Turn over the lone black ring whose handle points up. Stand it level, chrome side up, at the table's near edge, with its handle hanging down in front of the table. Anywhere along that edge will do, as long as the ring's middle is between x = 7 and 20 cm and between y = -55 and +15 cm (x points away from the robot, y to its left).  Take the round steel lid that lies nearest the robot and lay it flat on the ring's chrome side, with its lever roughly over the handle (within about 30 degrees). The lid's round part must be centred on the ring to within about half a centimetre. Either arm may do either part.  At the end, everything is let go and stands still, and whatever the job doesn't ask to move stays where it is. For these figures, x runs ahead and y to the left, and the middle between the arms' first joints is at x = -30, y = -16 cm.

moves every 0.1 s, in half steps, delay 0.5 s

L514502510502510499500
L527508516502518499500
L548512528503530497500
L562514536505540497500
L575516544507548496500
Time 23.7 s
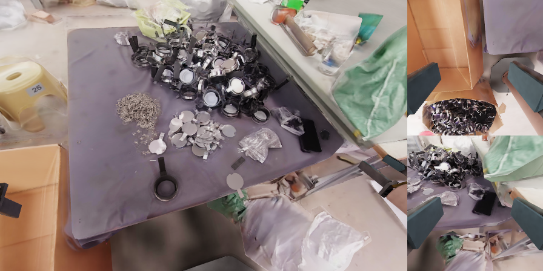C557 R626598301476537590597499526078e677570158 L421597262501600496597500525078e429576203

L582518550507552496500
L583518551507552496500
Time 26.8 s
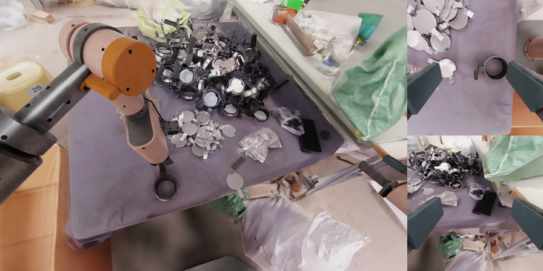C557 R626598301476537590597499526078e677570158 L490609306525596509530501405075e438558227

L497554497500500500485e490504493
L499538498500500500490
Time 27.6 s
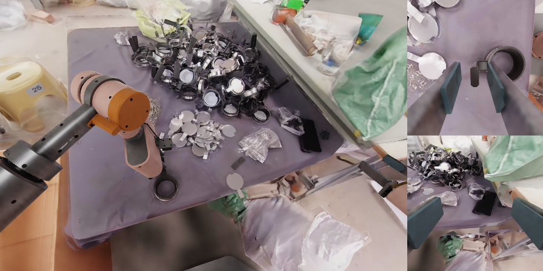C557 R626598301476537590597499526078e677570158 L487626305525596508529501404029e435562223

L500500500500500500472
L500500500500500500472
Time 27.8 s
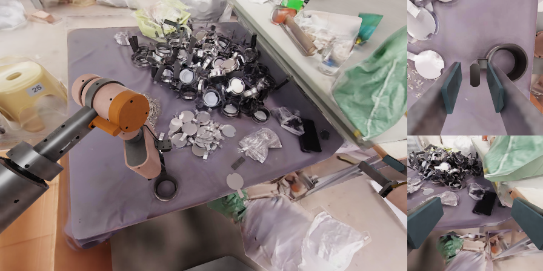C557 R626598301476537590597499526078e677570158 L486627304525597508529500404029e435562223

L500500500500500500492
L500500500500500500493
L500500500500500500493
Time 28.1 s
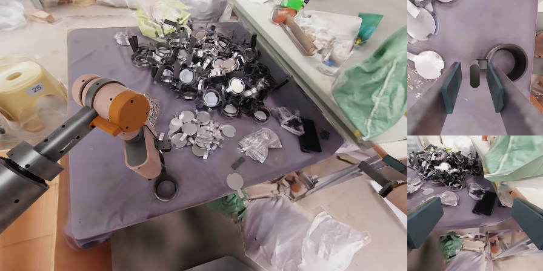C557 R626598301476537590597499526078e677570158 L486627304525597508529500404028e435562223

R480502498498496499500 L498478499
R461504497496490501500 L500456500
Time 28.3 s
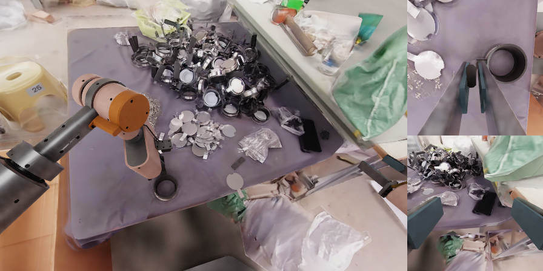C557 R626598301476537590597499526078e677570158 L486627304525596507529500404009e435562223

R435504496493484502500 L501444496492490492493
R414506496491480502500 L500440494485482481493
R395506495489476501494 L500460492478474473493
R388508493489472501494 L501484490472468467493
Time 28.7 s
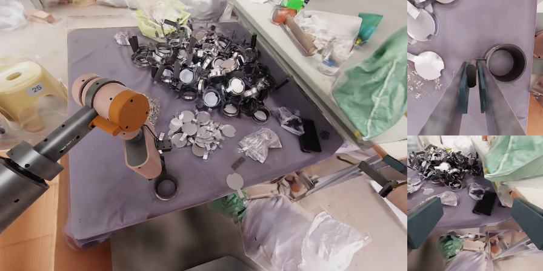C557 R625598301476538589597499526078e677570158 L486627304525596507529500404009e435562223

R383506494489472503500 L499492487468468466493e486494498
R385508495489472501500e467544574 L499492487468466466493e483498495
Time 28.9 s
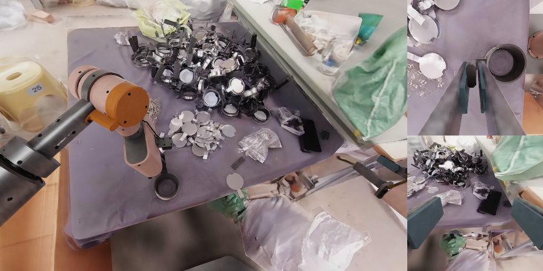C557 R620599300472540587595501530078e677572161 L487622304527596506530498405009e435561224

R383506496489472501494e457542577 L499492487470466467493
R383506494487474503494 L497492487470466465493
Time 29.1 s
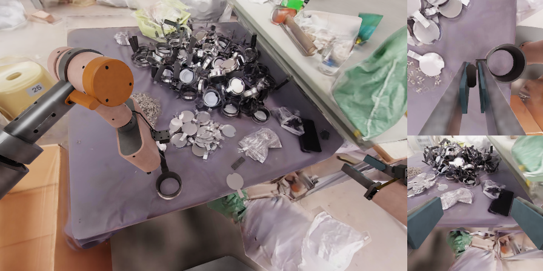C557 R608600299463544582592503540074e677576168 L487615303537593502539486409009e434560225

R383506494489472503500 L499492487470466465493
R383506494489472503500 L499492487468466466493
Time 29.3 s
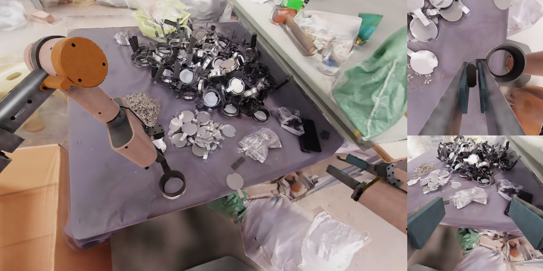C557 R599600299457546577588505547073e677579173 L487615302546589497545474415009e433559225

R383506494490470507494 L499492487468468466493
R381504495494468513494 L497492489470468465493
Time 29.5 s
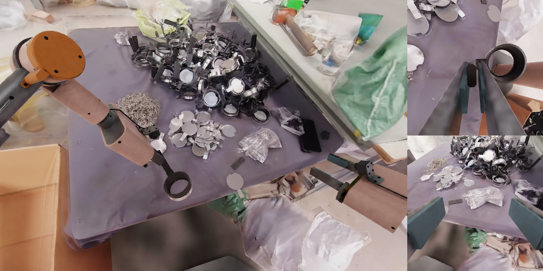C557 R587601298449549570583506556071e673583181 L488614300557582493551458425009e432559224

R395506495500466523494 L497492489470466465493
R404506494502464530495 L497492489470466467493
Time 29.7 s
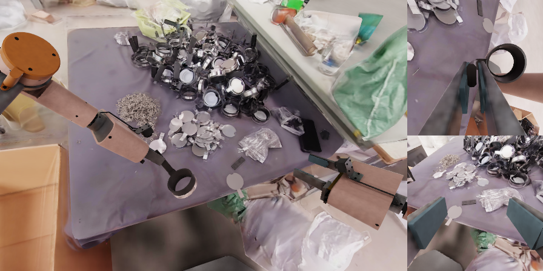C557 R575602297442552563577510563068e669587190 L487613299568573493553444437009e431561223

R414510495501464532495 L499492487470468467493
R416510495503464534500 L499494487470468465493
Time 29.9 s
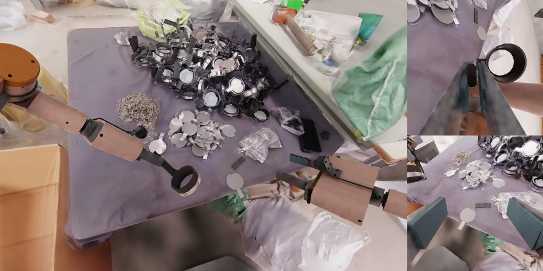C557 R562603296435554554569514571066e664590199 L488612298577563494552430451009e431563221

R418512496501466534495 L497494489470466465493
R418510496498466535500 L497494489470466467493
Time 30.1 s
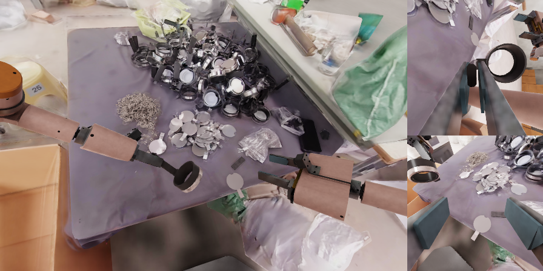C557 R550604295425550544559519579062e662591208 L487611297586552497548419466009e431565218

R424506495497470532495 L497494487473470470493
R432502498496474528500 L497494489478474473493
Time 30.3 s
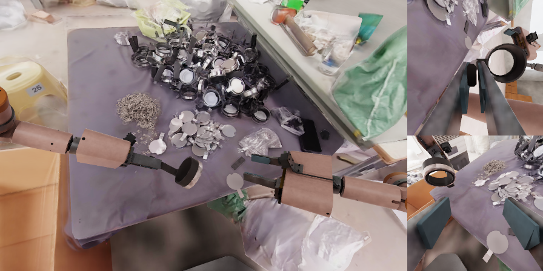C557 R540604294414539534544523587059e663591215 L487610295591540502540410482009e431569213

R446500499498480520500 L498496491483480479493
R460500501498486516500 L500498494488486484493
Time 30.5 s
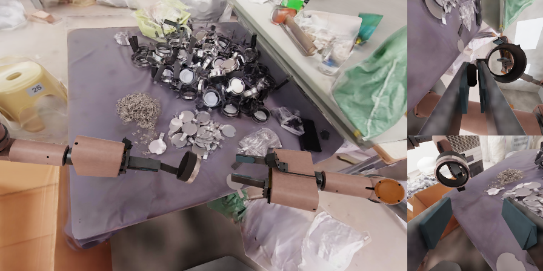C557 R531605294407528522529524593055e662590223 L487609294595529509529404497009e432574208

R475500501499490510500 L501498496493490490493e499510475
R484500500500494506500 L501498498495494495493e493506481
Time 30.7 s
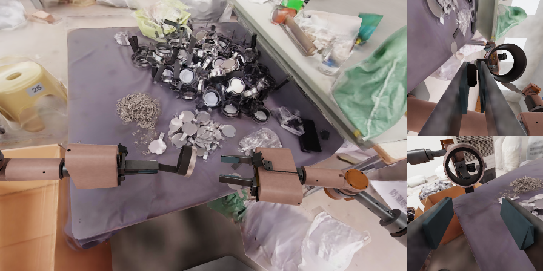C557 R523606293402516510514525596052e654591227 L486609293596519519517402511009e434578201

R492498500
hold
